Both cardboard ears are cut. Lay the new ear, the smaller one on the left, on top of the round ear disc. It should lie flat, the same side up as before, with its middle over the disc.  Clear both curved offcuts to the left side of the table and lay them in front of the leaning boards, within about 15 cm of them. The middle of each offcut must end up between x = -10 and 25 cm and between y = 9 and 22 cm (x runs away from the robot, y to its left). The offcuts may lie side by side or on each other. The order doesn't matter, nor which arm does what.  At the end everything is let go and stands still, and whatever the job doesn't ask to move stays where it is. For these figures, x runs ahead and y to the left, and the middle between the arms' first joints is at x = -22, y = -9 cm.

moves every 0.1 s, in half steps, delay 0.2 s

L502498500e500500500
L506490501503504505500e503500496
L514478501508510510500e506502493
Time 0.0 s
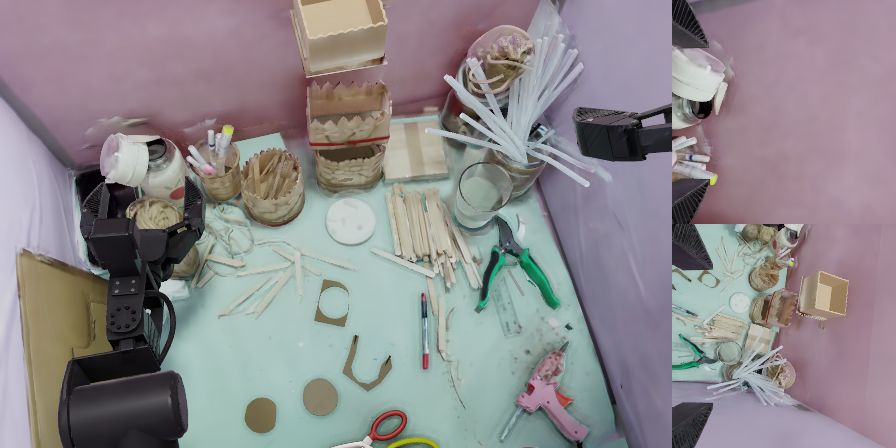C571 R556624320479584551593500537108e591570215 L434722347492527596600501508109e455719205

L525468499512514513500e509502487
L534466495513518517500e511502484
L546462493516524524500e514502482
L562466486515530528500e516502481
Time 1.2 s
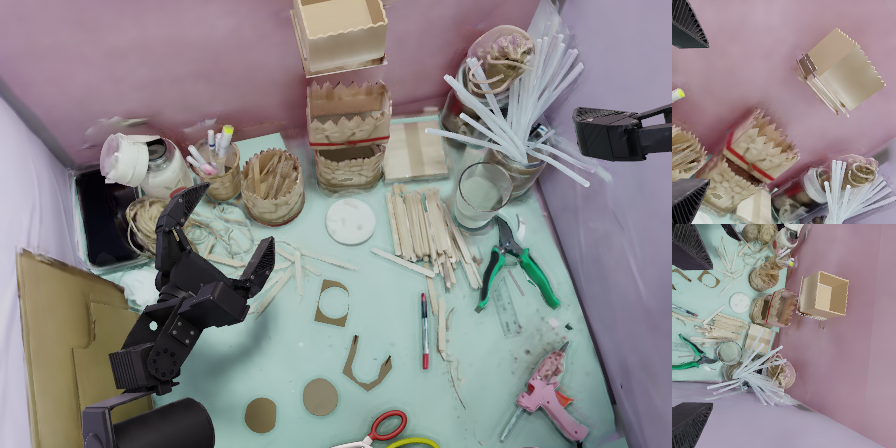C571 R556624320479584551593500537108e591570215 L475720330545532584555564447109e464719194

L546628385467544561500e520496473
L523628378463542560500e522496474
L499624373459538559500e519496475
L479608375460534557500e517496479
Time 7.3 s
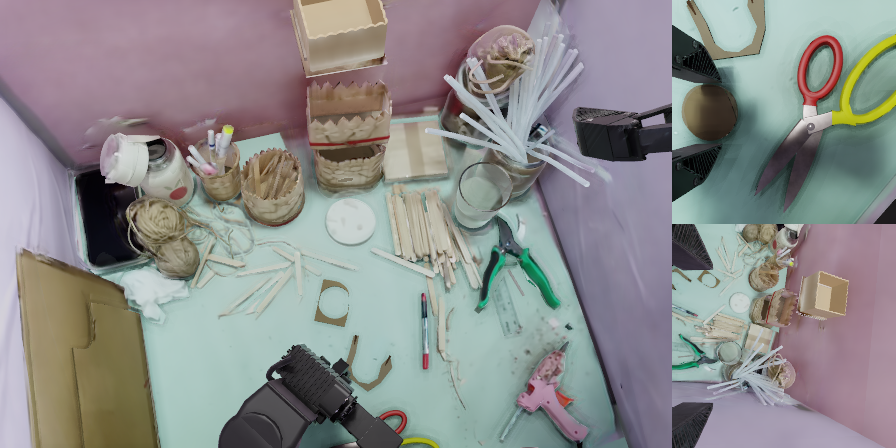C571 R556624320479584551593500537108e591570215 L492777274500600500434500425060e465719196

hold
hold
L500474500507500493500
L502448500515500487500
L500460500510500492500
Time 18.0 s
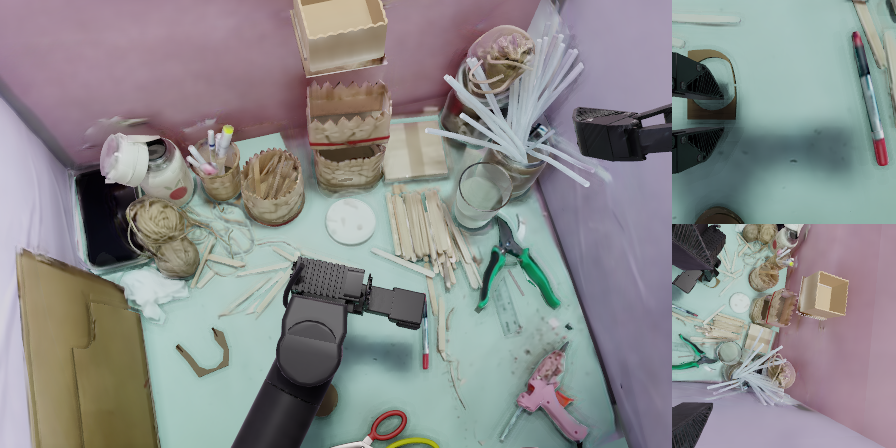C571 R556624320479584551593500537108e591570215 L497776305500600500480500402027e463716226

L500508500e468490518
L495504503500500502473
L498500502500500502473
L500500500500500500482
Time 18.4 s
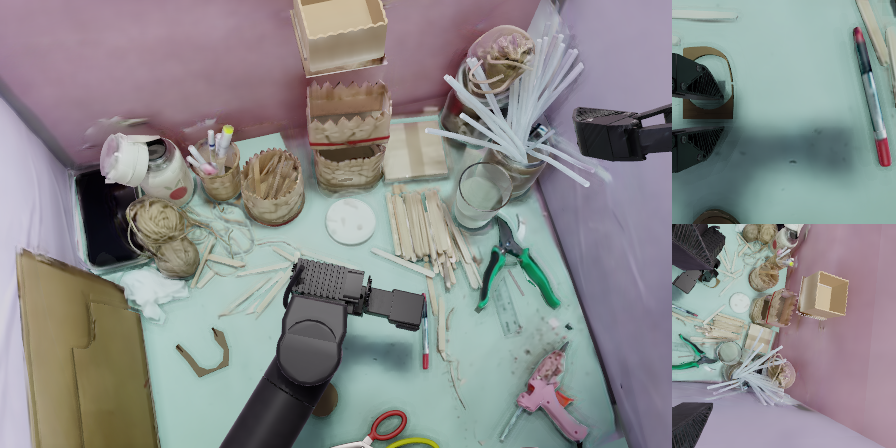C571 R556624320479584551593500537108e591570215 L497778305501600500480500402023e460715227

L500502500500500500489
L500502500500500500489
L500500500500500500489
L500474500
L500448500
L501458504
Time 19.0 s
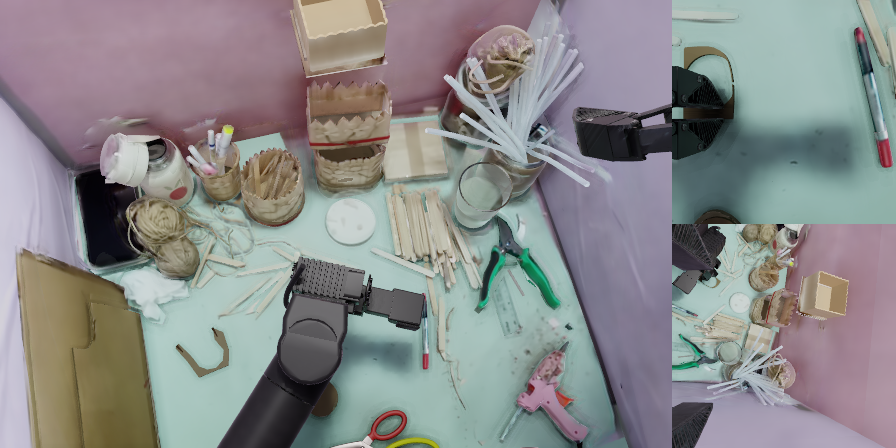C571 R556624320479584551593500537108e591570215 L497777304500600499480499402011e459715228

L499484506e483494511
Le484494507
L497496504
L502496502
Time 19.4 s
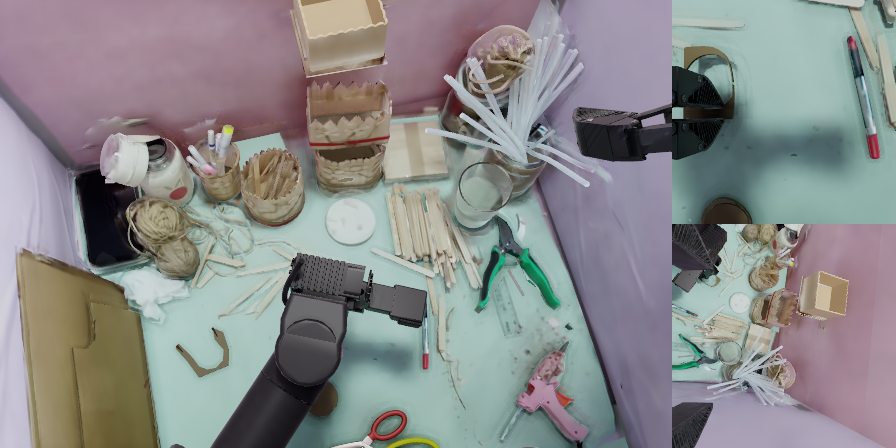C571 R556624320479584551593500537108e591570215 L497772305500600499480499402011e458714229

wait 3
L502498498500498498490e502504492
L504494489504492493490e510512473
L501492476505486485490e520522445
L487492463504476480490e531526419
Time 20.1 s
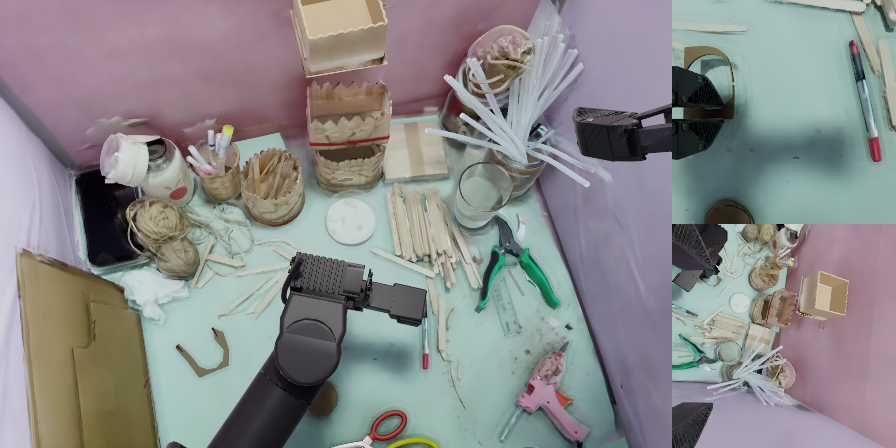C571 R556624320479584551593500537108e591570215 L497771305501600501481501402011e458714228

L459494451504466482490e539526398
L426502434502460488490e543520382
L394510411499454496490e543510372
L370516390495452503490e541498370
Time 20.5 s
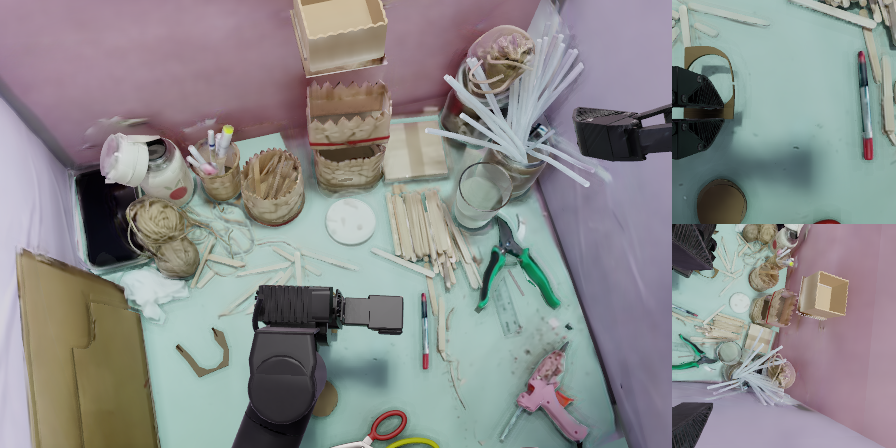C571 R556624320479584551593500537108e591570215 L491768298511599507499507400011e463718212

L363516374492454509490e538488375
L371512371491460514490e532482392
L394506388491470514490e526480415
L436502426494482509490e517486448
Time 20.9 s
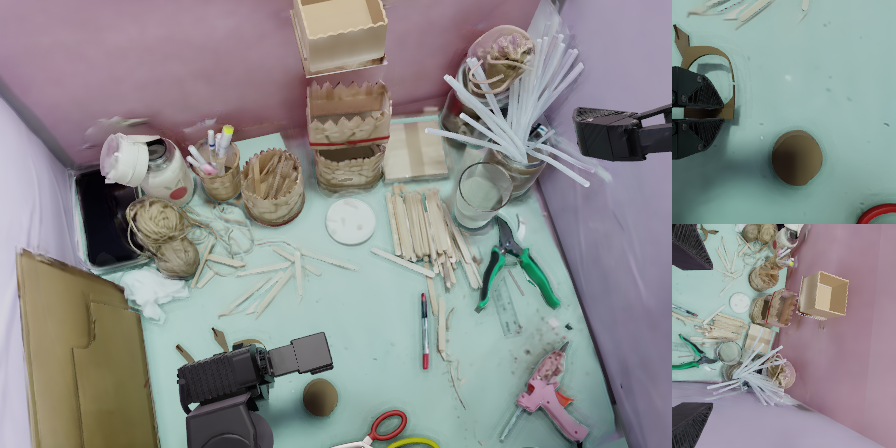C571 R556624320479584551593500537108e591570215 L463770275503600507532505406011e471718188

L472502466497492505490e507492477
L494502491
hold
hold
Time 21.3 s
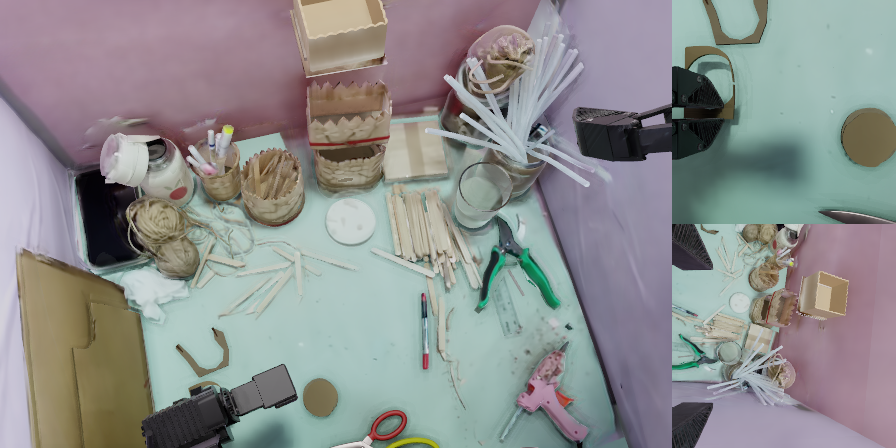C571 R556624320479584551593500537108e591570215 L455771266498600504539504408011e474716180

hold
L500514498496500497490
L500526498
L496528499494500499490e460502504
L498524498e448502504
L498516500
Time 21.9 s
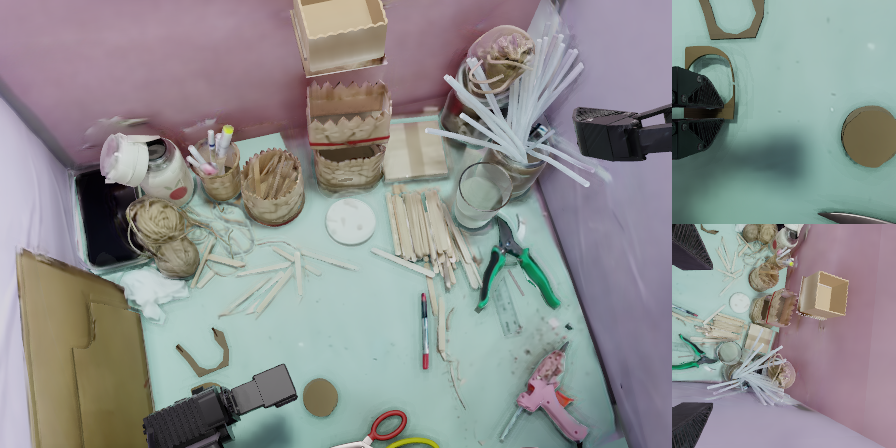C571 R556624320479584551593500537108e591570215 L455774265500600502540502408011e473716180

L502510500
L500506500498500500514e475500503
L500502500498500498514e475500503
L498500500498500500512
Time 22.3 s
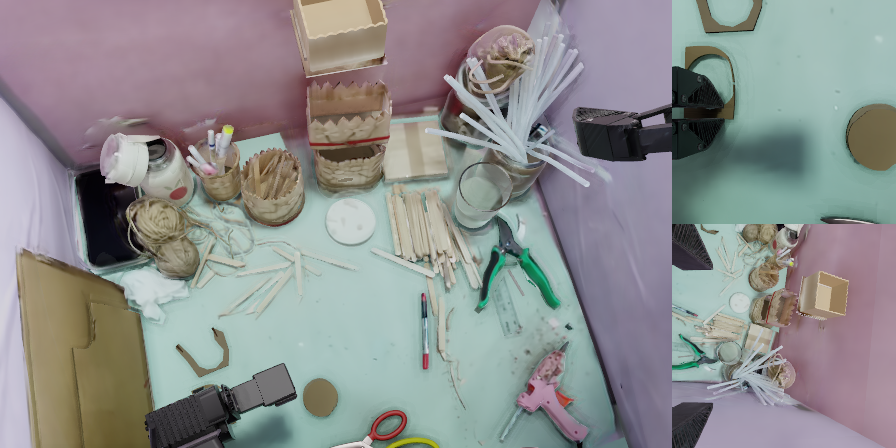C571 R556624320479584551593500537108e591570215 L455777265500600501540501408012e467716180

L500500500500500500505
hold
hold
hold
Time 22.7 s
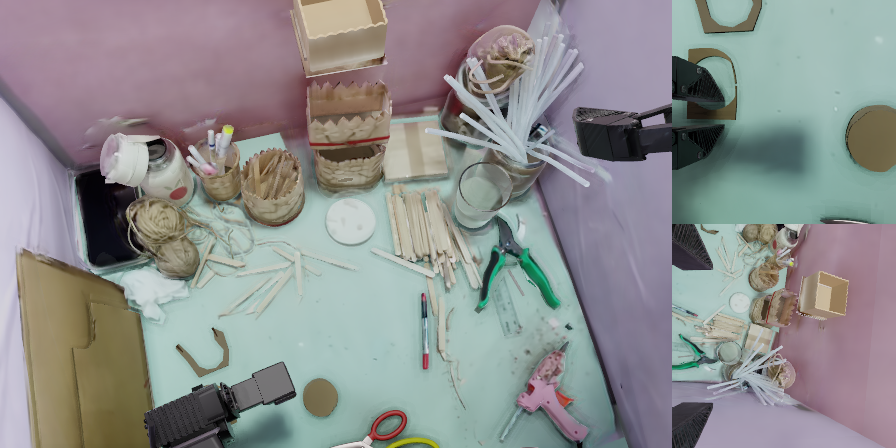C571 R556624320479584551593500537108e591570215 L455777265500600500540500408023e464716180

hold
L498452500513500507540
L498404502526500512540
L504430501519500506533e479484463
L505478497506500501515e476494487
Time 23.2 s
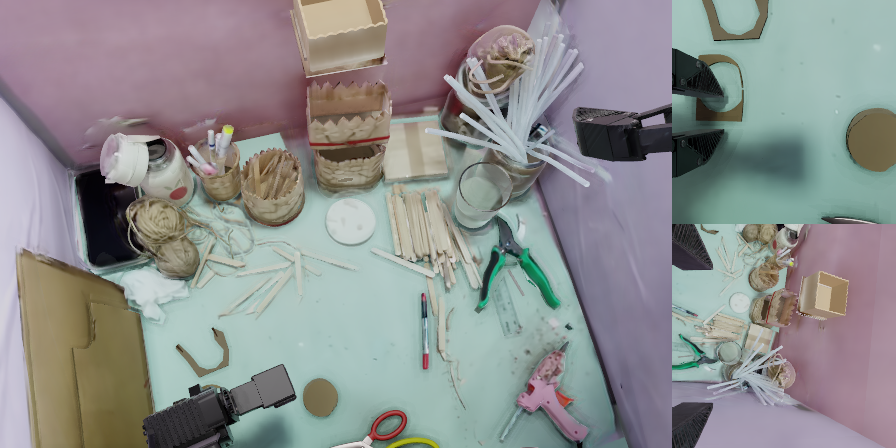C571 R556624320479584551593500537108e591570215 L454767266496599509540510409050e464715178

L502500498500502500506
hold
hold
hold
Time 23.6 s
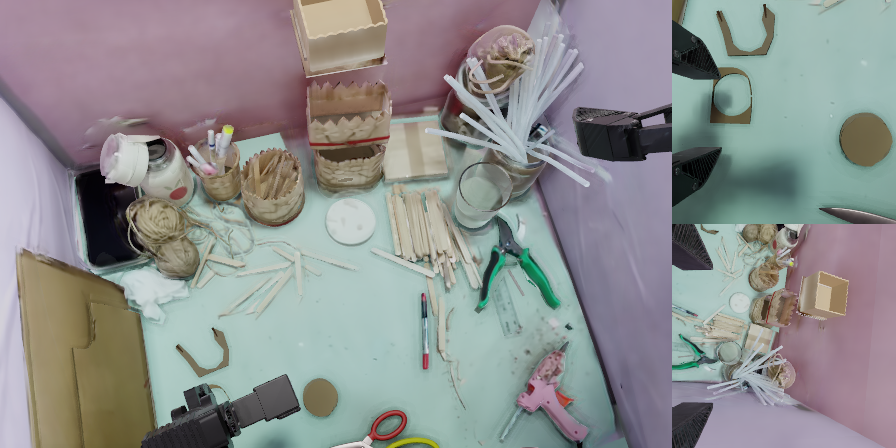C571 R556624320479584551593500537108e591570215 L455765265495599511539512409065e462714174

hold
hold
hold
hold
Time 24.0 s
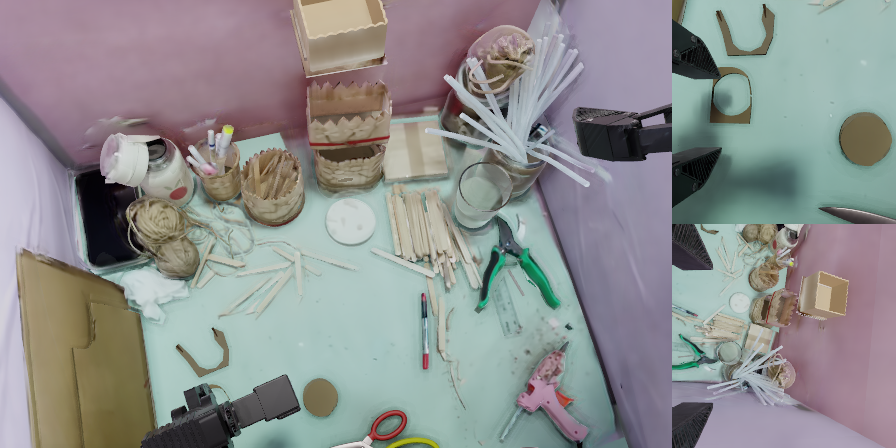C571 R556624320479584551593500537108e591570215 L455765265495599511539512409065e462714174

hold
hold
hold
hold
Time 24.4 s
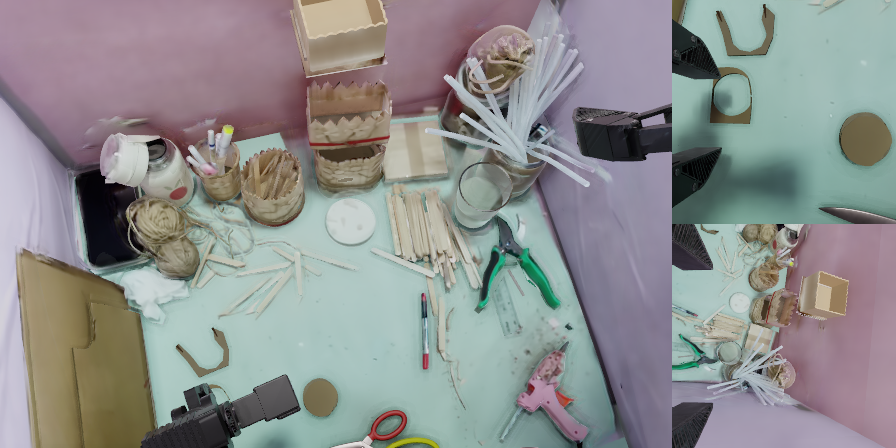C571 R556624320479584551593500537108e591570215 L455765265495599511539512409065e462714174

hold
hold
hold
hold
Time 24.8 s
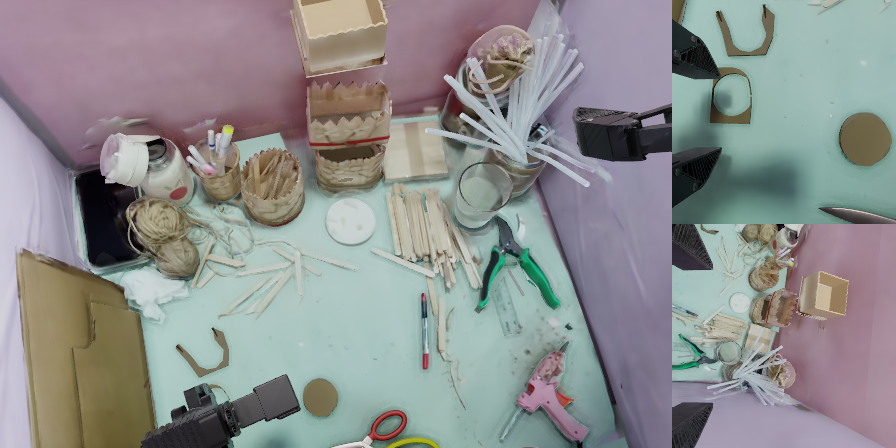C571 R556624320479584551593500537108e591570215 L455765265495599511539512409065e462714174

done
